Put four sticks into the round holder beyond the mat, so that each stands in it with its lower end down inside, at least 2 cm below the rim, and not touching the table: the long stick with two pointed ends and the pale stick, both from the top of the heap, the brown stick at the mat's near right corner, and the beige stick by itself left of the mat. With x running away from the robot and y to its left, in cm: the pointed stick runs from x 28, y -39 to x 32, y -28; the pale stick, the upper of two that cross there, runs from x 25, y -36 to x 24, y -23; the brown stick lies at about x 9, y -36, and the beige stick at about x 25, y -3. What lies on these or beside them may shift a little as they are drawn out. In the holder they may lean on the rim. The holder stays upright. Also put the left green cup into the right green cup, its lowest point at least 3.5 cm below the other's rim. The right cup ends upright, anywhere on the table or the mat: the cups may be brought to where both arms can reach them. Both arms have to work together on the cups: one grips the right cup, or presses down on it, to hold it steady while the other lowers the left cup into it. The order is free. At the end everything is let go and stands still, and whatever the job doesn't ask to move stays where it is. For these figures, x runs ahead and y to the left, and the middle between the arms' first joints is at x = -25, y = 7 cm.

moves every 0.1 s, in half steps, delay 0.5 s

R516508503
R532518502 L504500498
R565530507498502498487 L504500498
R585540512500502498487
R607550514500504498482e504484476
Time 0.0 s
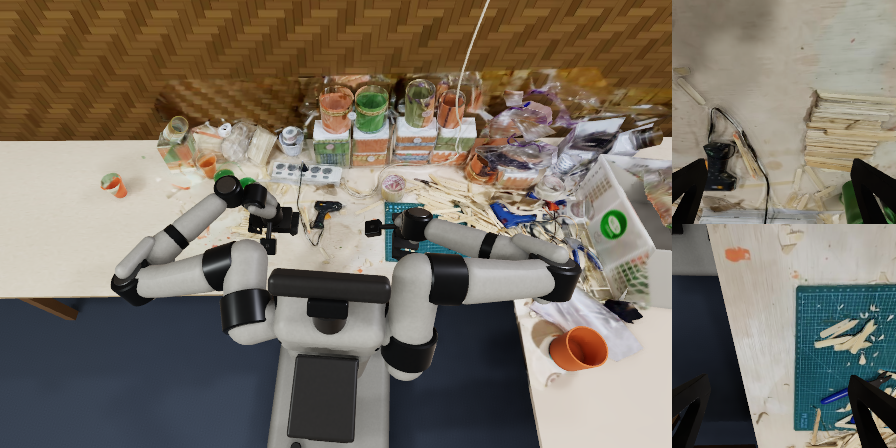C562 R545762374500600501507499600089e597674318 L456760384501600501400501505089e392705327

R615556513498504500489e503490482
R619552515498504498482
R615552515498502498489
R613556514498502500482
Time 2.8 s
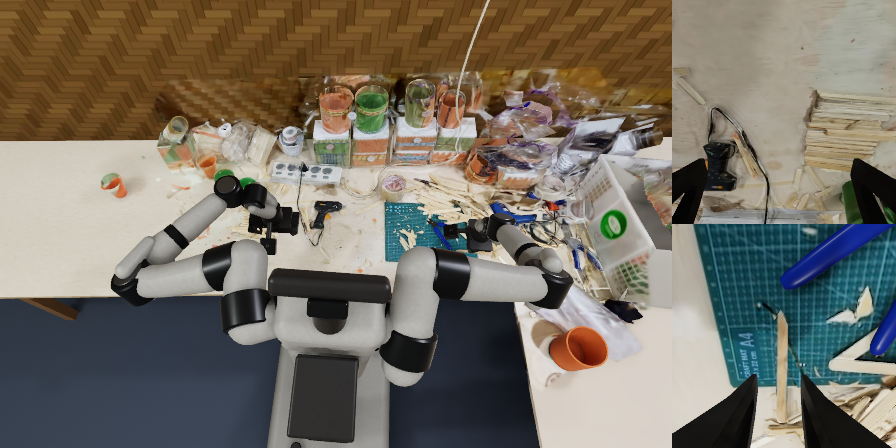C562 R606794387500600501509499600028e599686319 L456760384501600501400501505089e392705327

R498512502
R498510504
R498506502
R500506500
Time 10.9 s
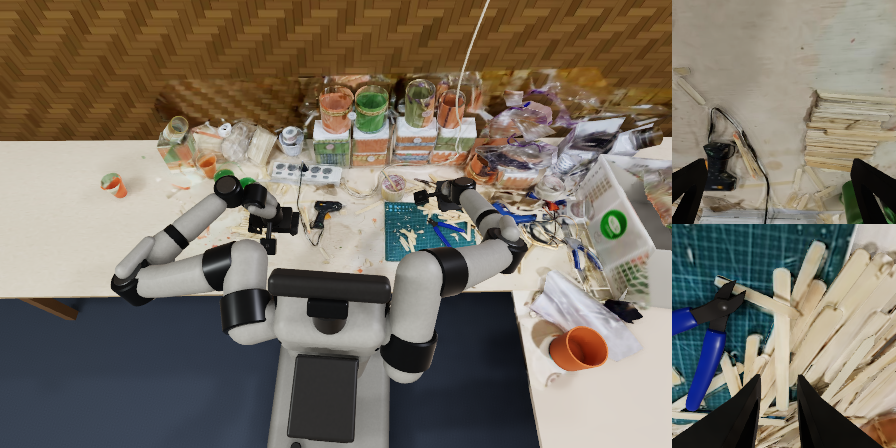C562 R589792423508599513491488599023e586694340 L456760384501600501400501505089e392705327

hold
hold
hold
hold
hold
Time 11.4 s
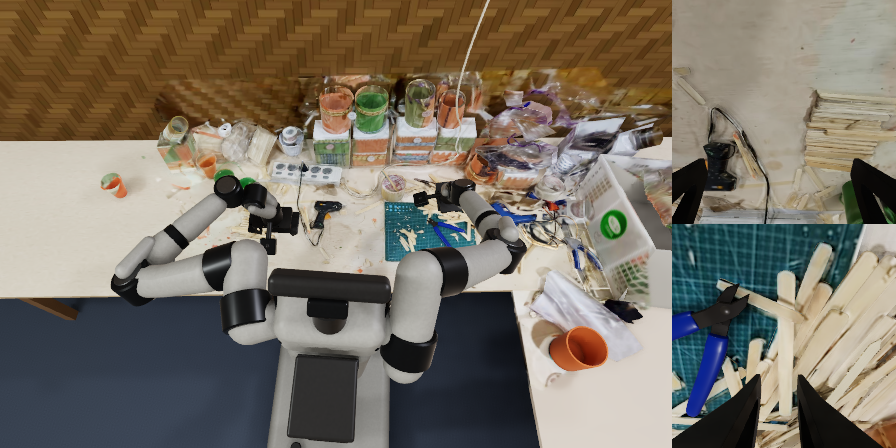C562 R589792423508599513491487599023e586695341 L456760384501600501400501505089e392705327

hold
R500512504
R500520506
R498520504
R496516504
R500512506
R500512504
R498510504
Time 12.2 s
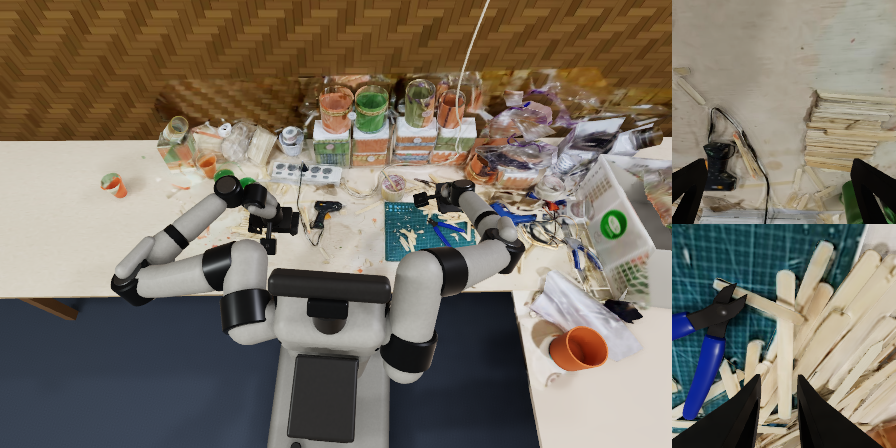C562 R589794424508599514491487599023e585696341 L456760384501600501400501505089e392705327

R498510504
R498506504
R498506502
R500506502
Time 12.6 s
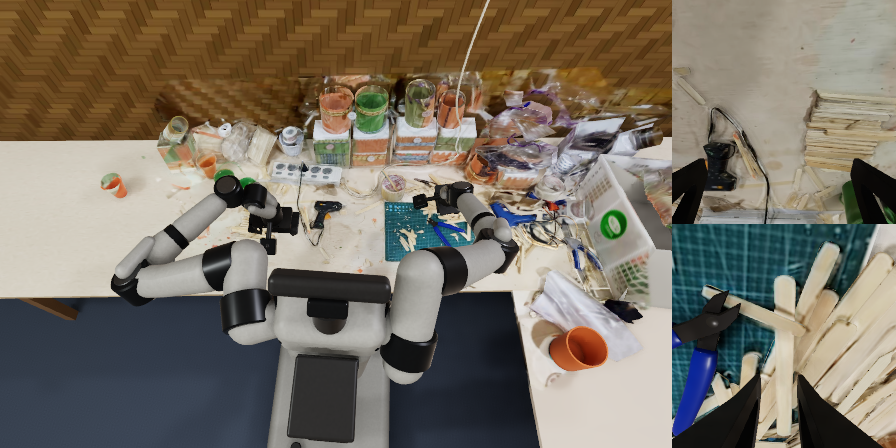C562 R589798424508599513491487599023e583699342 L456760384501600501400501505089e392705327

R500506502
R500504502500498500495
R500502500500498500495
R500502500500500500492
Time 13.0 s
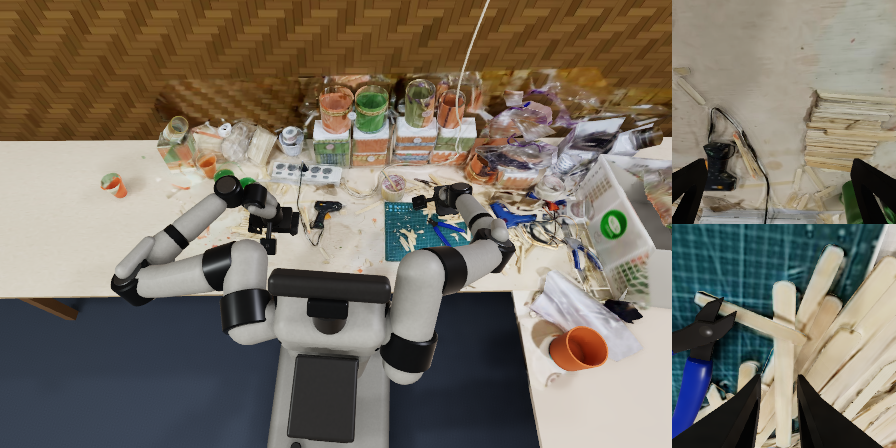C562 R589800425508599513491487599023e582700343 L456760384501600501400501505089e392705327

R500500500500500500492
R500500500500500500493
R500500500500500500495
R500500500500500500495
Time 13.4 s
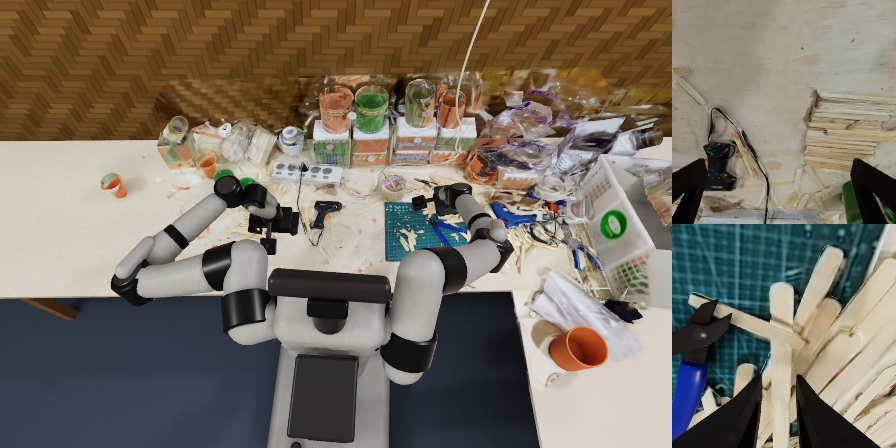C562 R589800425508599514490487599020e582701344 L456760384501600501400501505089e392705327

R500500500500500500495
R500500500500500500495
R500500500500500500506
hold
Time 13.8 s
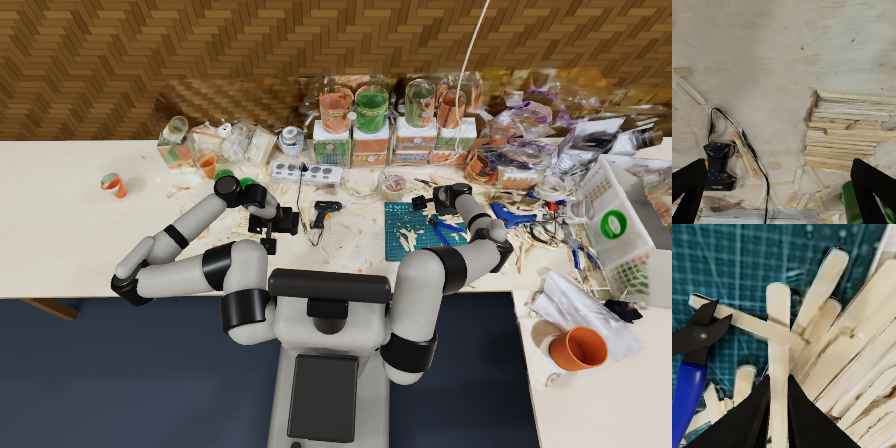C562 R589800425508599514490487599010e582701344 L456760384501600501400501505089e392705327

hold
hold
R504496500
R510494499
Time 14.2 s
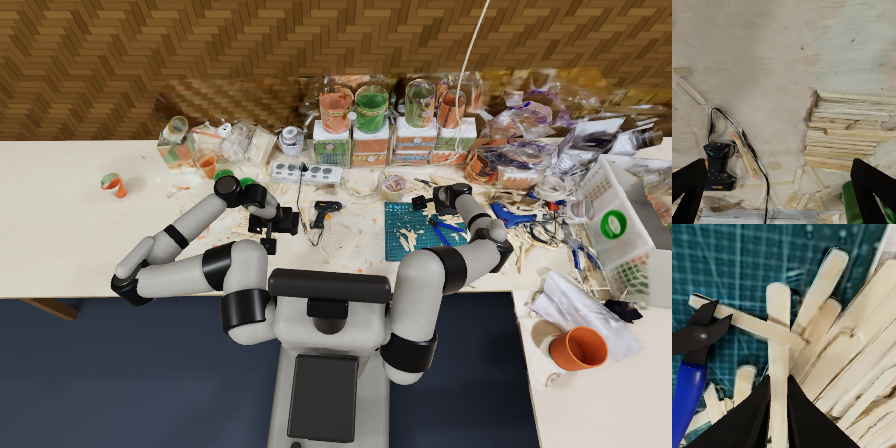C562 R589800425508599514490487599010e582701344 L456760384501600501400501505089e392705327

R526486502500502502500
R540478505
R540460505503510510500
R523444506504514520500
R483424517507522536500
R450408530509526545500
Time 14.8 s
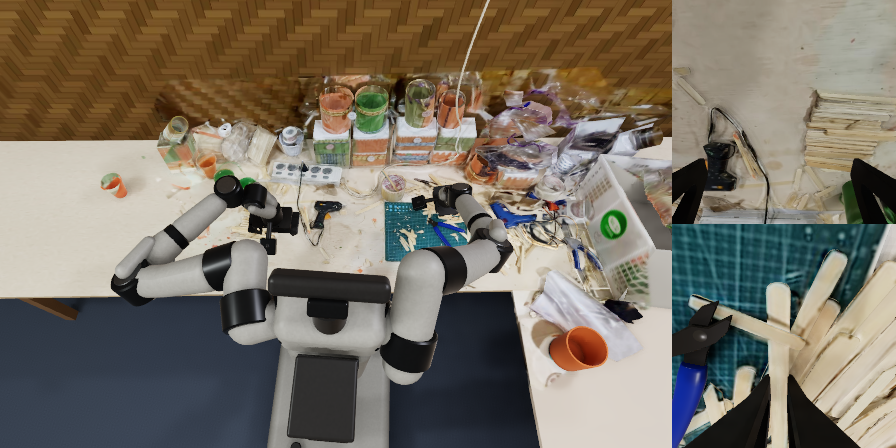C562 R589800425507599514489487599010e582701343 L456760384501600501400501505089e392705327

R422414536510530551500
R413428537510532551500
R403442537510532551500
R399444540512532551500
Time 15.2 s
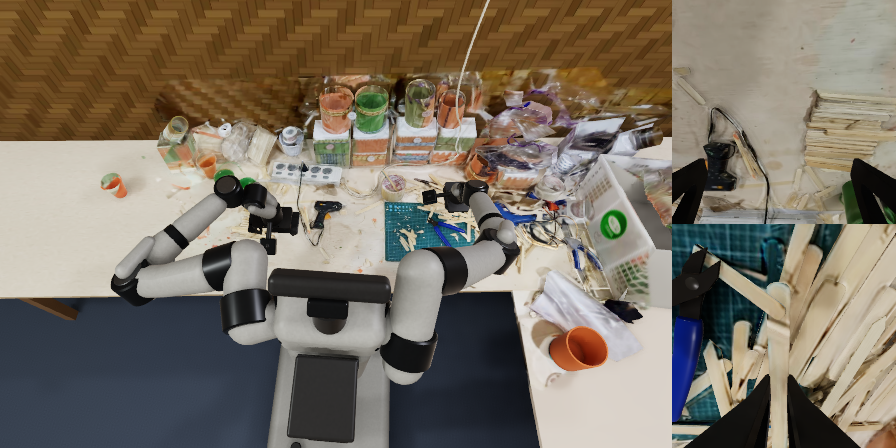C562 R594793426497599516499484599010e585698342 L456760384501600501400501505089e392705327

R397458538510532551500
R397468538510532551500
R395482540508530550500
R385492539508528552500
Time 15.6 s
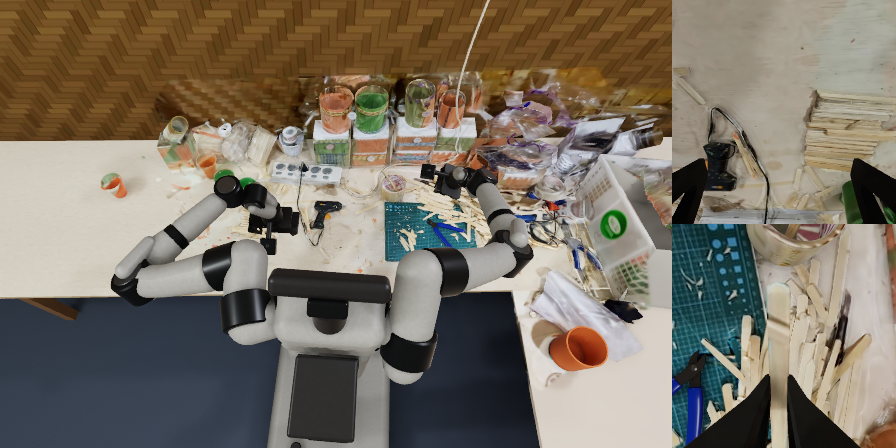C562 R577777434467590527526481595010e588695339 L456760384501600501400501505089e392705327

R406518527507520540500
R435540517504516530500
R470564506501508516500
R492576501500504506500
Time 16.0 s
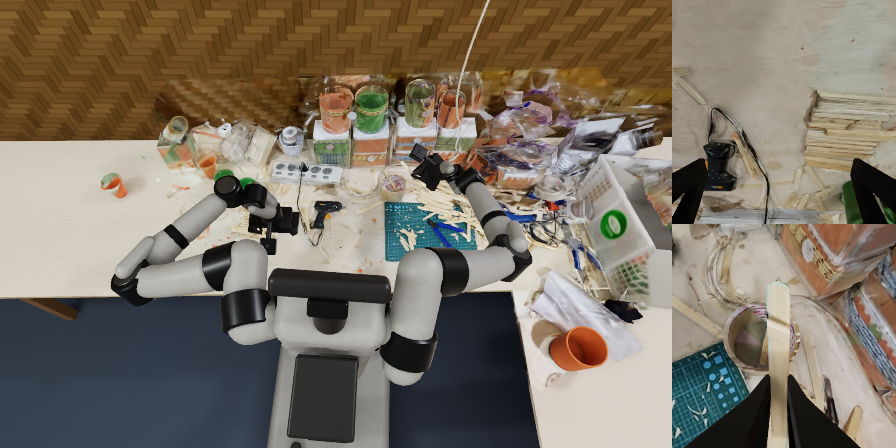C562 R558768443446571545553487584010e588699338 L456760384501600501400501505089e392705327

R498564496
R496546496
R492516499500498504514
R494500500500498504514
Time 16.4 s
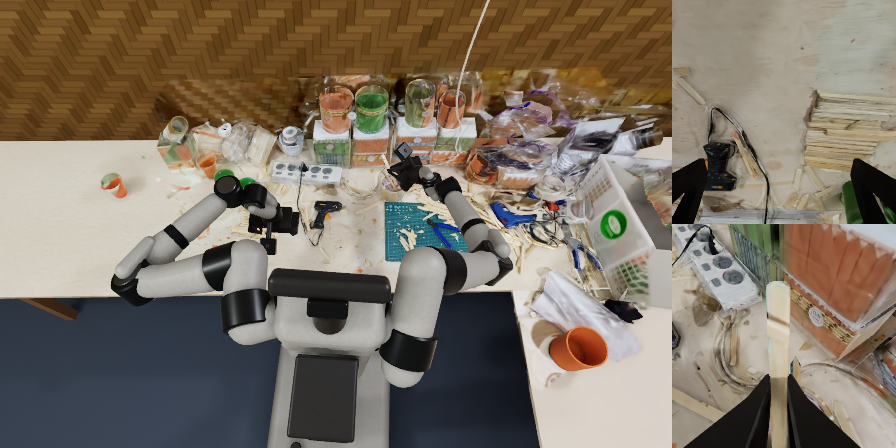C562 R541772448437554556565498576010e583710340 L456760384501600501400501505089e392705327

R496494502500498502510
R496496500
R496496500
R496494500
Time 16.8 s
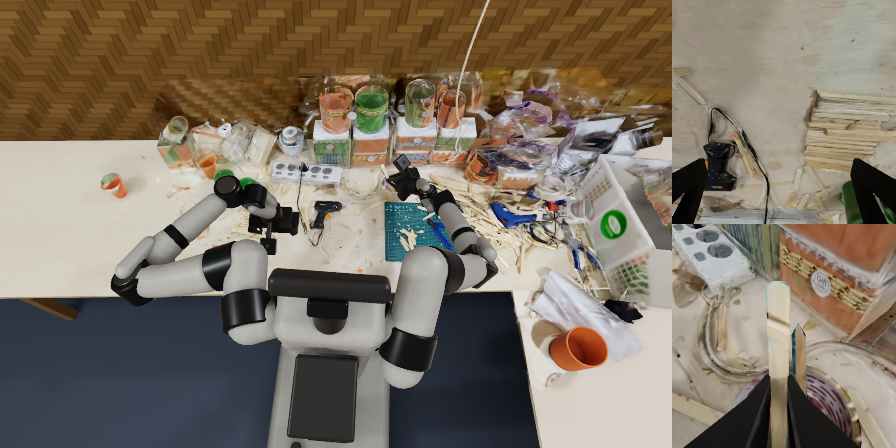C562 R542784448438554557567499574012e579717341 L456760384501600501400501505089e392705327

R496496500
hold
hold
hold
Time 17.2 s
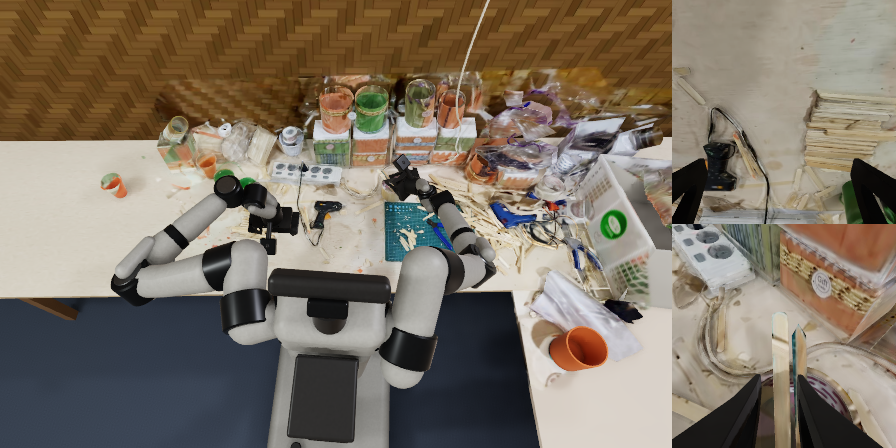C562 R542784448437553557567499574023e578717341 L456760384501600501400501505089e392705327

hold
R514492493497498492500
R525484486495496484500
R554472478490494471500
R578470472487494461500
R604478474484492451500
R615486477484490445500
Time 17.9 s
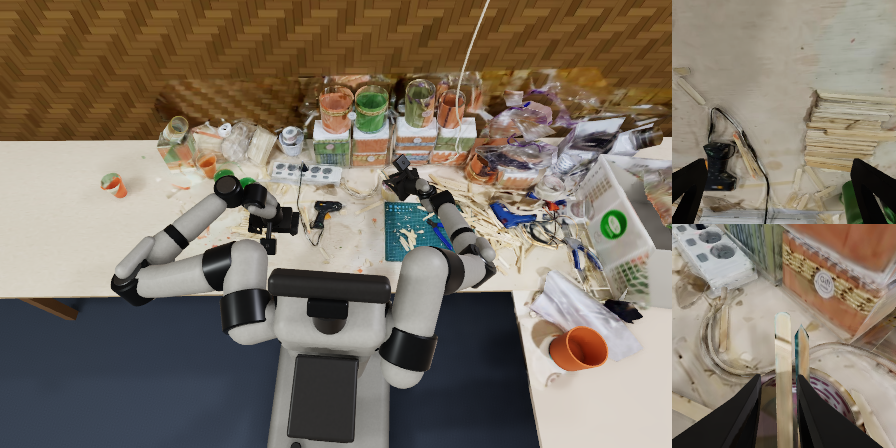C562 R541784448437553557566499575023e579716341 L456760384501600501400501505089e392705327

R617504481482490443500
R623518485482490445500
R625528487480490445500
R616528489480490447500
